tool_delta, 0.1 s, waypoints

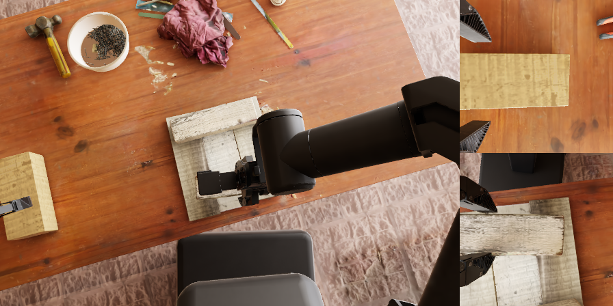R -10 872 76, -21 98 -2, -13 0 99, 60. L -577 846 17, -6 98 20, 96 0 27, 108. Camera 945, -4 98 17, 100 4 0

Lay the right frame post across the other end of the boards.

R521492513501500494459 L499500500500500500500
